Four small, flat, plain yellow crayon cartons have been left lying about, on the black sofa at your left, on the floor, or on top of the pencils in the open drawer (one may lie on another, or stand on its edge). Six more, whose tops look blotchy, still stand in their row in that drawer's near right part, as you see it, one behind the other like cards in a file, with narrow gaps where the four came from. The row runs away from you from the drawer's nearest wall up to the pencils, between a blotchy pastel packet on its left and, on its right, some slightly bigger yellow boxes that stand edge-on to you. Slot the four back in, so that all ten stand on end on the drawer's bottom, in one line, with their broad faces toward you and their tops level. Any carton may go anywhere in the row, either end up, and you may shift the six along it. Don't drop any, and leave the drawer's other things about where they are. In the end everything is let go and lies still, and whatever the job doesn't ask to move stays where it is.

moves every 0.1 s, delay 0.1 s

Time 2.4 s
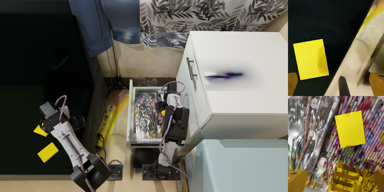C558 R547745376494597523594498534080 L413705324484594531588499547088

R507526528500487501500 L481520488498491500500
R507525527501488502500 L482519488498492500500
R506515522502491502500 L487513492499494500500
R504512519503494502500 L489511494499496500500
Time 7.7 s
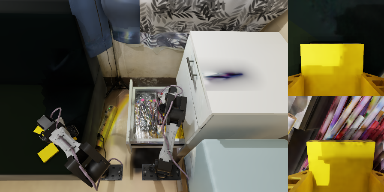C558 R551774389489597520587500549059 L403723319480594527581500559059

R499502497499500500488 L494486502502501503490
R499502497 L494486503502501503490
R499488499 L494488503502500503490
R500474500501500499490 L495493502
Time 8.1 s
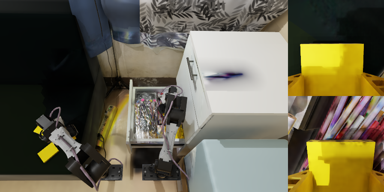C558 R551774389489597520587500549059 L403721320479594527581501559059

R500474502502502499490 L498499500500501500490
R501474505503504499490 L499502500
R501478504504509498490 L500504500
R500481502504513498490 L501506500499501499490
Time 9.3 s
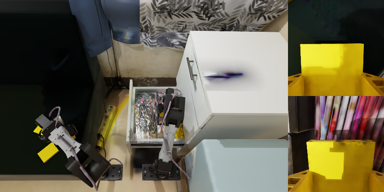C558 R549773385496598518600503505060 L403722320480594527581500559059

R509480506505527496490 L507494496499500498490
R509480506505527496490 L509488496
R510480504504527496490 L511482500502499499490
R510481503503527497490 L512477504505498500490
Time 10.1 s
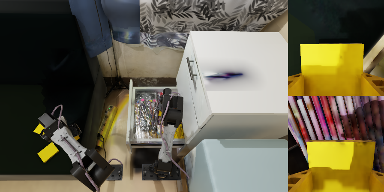C558 R550773383507599515590500457060 L412717318485595526579495561059

R510486512504527496490 L517489510507493493490
R511486514505527495490 L517491510507493492490
R510487514505525495490 L516491511507493493490
R509489511504523496490 L517492511507493492490
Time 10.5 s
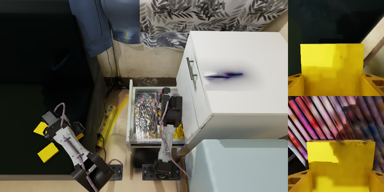C558 R551772384513598514577499436060 L417716321490595530575488565059

R508491508503518496490 L518494511506493492490
R508492508503514496490 L518495510506493491490
R508495510504508496490 L519496510505493490490
R507498513504505496490 L519498509504493490490
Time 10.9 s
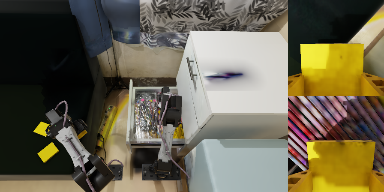C558 R551772384515598512566499425060 L421715324494594533570481568059

R506500511503502496490 L519499509504493490490
R506501511504501496490 L519500508504493490490
R506497511504501496490 L519501508503493489490
R506496508502501497490 L519503508503493489490
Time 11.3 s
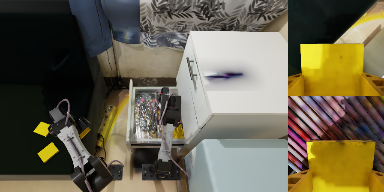C558 R551774385516598513565500424060 L425714327499593536565474571059

R507497504501501497490 L519504508502493489490
R508497502 L519505508501493488490
R507497502 L519506509501493488490
R507497502 L518507509501493488490
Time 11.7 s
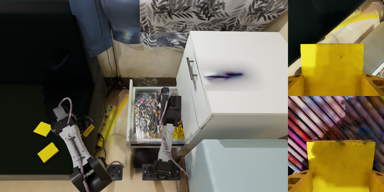C558 R551774385516598513565500424060 L430715329504593537559468574059

R507497502 L518508509501493488490
R507497502 L518508509500493488490
R507497502 L518508509500494488490
R507497502 L518508509499494488490
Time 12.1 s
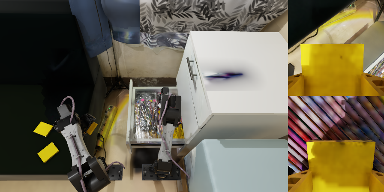C558 R552774385516598513565500424060 L434716332510592539552462577059

R506497502 L518509508499494488490
R504497501 L518509508499494488490
R503498501500499499521 L517508508498493488490
R502498501500499499521 L518508508498493488490
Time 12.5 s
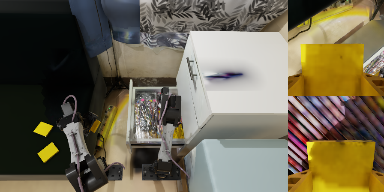C558 R552774385518597513565498424065 L439717335515591539545459579059

R501498502500499500513 L517508508498494488490
R501498501 L517508508498494488490
R501488503 L517509507497494488490
R501480504501500500500 L516508506497495489490
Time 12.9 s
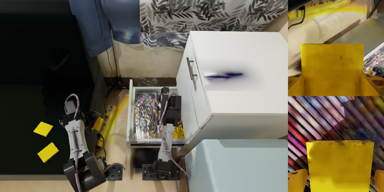C558 R553774385518597513565498424079 L442719338521590539537456582059

R501475507 L514508504497495490490
R502469513505500500500 L512507503497496491490
R502465516507500500500 L510506503498497492490
R502465517508500500500 L509506502498498493490
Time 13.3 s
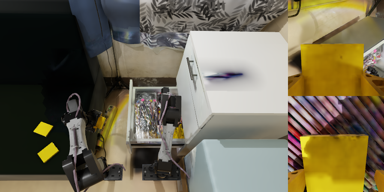C558 R552772383518598510565496424079 L445720340525589538531456584059

R502467515507500500500 L509505502498498494490
R502470513506500500500 L509504502498498495490
R502471513505500500500 L508504502499498495490
R502471513506500500500 L507504502499498495490
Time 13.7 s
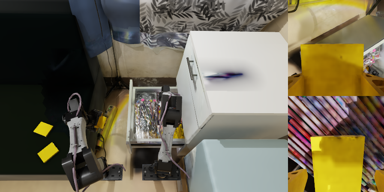C558 R553768384518598511565497424079 L446720341526589537529456585059

R502472514506500500500 L507504501499499495490
R502474512506500500500 L507505500499500496490
R502477512505500500500 L506504500499500496490
R502479511505500500500 L506504499499500496490
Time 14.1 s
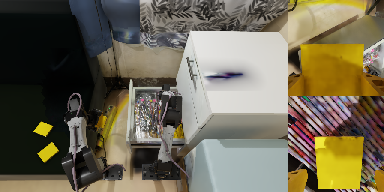C558 R553766385518598512565497424079 L447720341527589538528455585059

R502479511505500500500 L506504499499500496490
R501480511505500500500 L505504499499500497490
R501480510505500500500 L504504499499500497490
R501482510505500500500 L503503499
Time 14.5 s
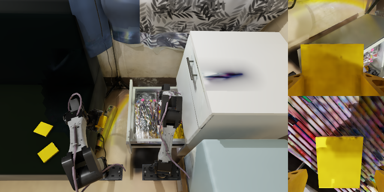C558 R553764386518597514565498424079 L448721341529588537526455586059

R501488506503500500500 L502501499
R501496502
hold
R500502499
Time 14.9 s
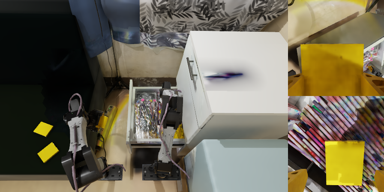C558 R553760388519597516565500424079 L448721341530588537526455586059

R499502499
R499502499
R499502499
R499502499
R499502499
R499502499
R499502499
R499502499
R499502499
R499502499
R499502499
R499502499
R499502499
R499502499
R499490499 L503501503499499498490
R499478499 L507503506498497496490
R488473493499499501500 L510504509497496494490
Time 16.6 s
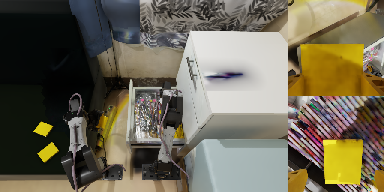C558 R553760385518598512565497424079 L449721341530588537525455586059

R477468493502497502500 L511506510496496492490
R477472495503497502500 L509504508497496493490
R469477489501492505500 L509503509497496493490
R465482482499488508500 L510502510497496493490
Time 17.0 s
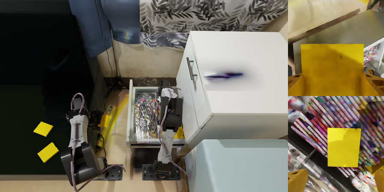C558 R547751384516598516568501427079 L452723343534587535520457588059

R471487483498488507500 L508502509497497494490
R469483487500485508472 L508501510498496494490
R467483487500482510472 L509500513498496493490
R462481484500479512487 L511501514497496492490
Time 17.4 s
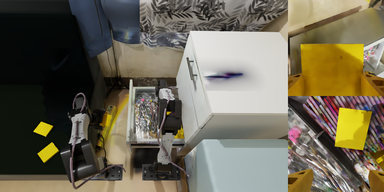C558 R539746380506599516577506436052 L454725345538586533515459590059

R459480485501478513500 L512501514496495491490
R458479484501477513500 L511499516497495492490
R457480482501476513500 L511497518497495492490
R456480481501476514500 L510497519497495492490
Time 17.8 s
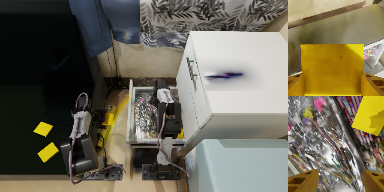C558 R528740376491598516587516454052 L458727346543585529508464593059

R456480480501476514500 L510498519497495492490
R456480480501476514500 L511498518497495492490
R456480480501476514500 L512498518496495492490
R455480480502476515500 L513498518496495492490
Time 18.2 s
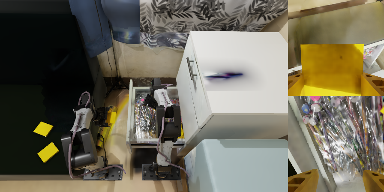C558 R517734372475596513593527475052 L462729349548584527502469595059

R455479482503476515500 L513499520496495492490
R455477482503476515500 L515500521496495493490
R455476482503476516500 L516501522496496493490
R454473485505477516500 L517501522496496493490
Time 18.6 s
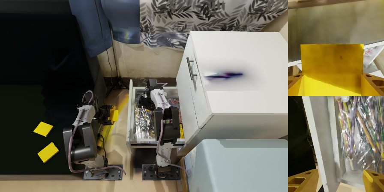C558 R505730365461592504592539495052 L466731353552582524497474596059

R455471489506479516500 L516501521497496494490
R464473492506483513500 L513499518498497495490
R468477493505488511500 L511498515498497497490
R472480494504492508500 L509497514499498498490
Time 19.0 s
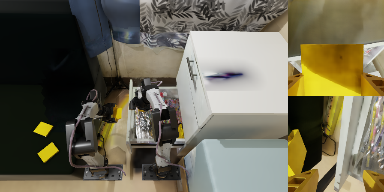C558 R495725362450587499586549512052 L470732357554581522493478597059

R474481493503494507500 L508497513
R477482494503496506500 L506497513
R481483496502497505500 L504498512
R483484497502498504500 L504498512
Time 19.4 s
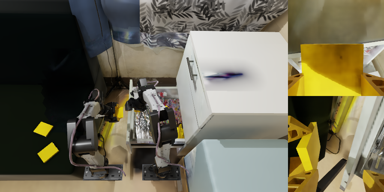C558 R489723359448585497584552517052 L472732358555581522493479597059

R484485498502498504500 L503498511
R485486498502499504500 L503497511
R485485498502499504500 L503497511
R485485498502499504500 L503498512
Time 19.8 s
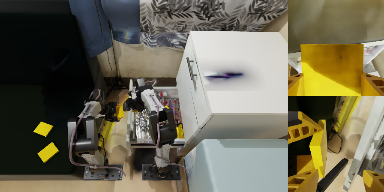C558 R486722358447585496583553519052 L473732358555581522492479597059

R487486500502499504500 L502498511
R490487501502500504500 L501498510
R492487502502500504500 L501497509
R492488501502500503500 L501497509
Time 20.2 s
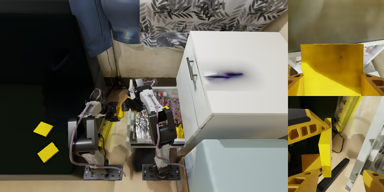C558 R485722358447585496583553519052 L474733359555581522492479597059

R492488501502500503500 L501497509
R493488501502500503500 L500498507
R494489501502500503500 L500499504
R496493501 L500500502
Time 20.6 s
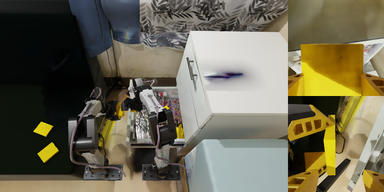C558 R484719358445584497582554520052 L474732361555580523492478597059

R498498500
R499500500
hold
hold
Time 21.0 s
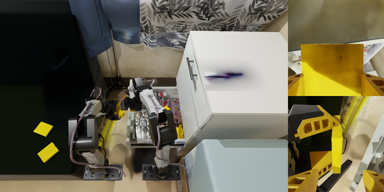C558 R483718358444583497581555520052 L474732361555580523492478597059

R494504501
R489507500
R486515500
R486523500
R494524498495501498500
